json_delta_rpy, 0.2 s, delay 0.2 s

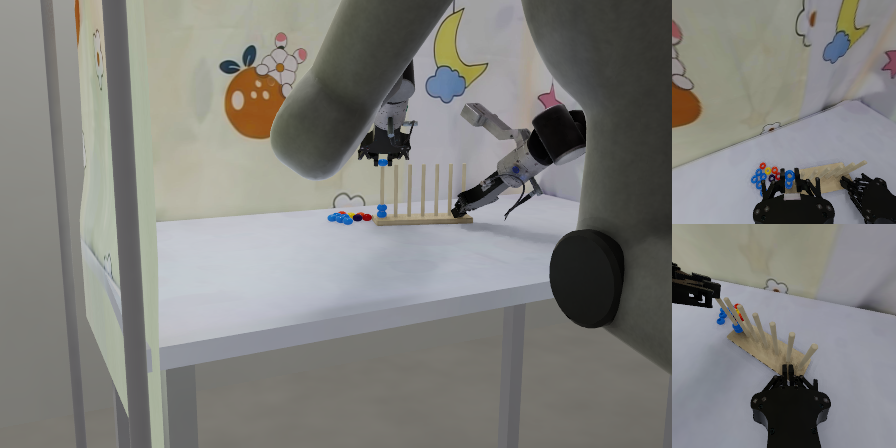R 531 -153 22, 78 20 -60, 25 -97 0, 3. L 591 -23 121, 72 -34 -61, -43 -91 0, 17. Camera -563 626 271, 88 -42 -20, -43 -90 0

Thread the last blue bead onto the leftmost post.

{"left": {"position": {"x": -0.1, "y": -0.4, "z": -0.4}, "grip": 0.05}}
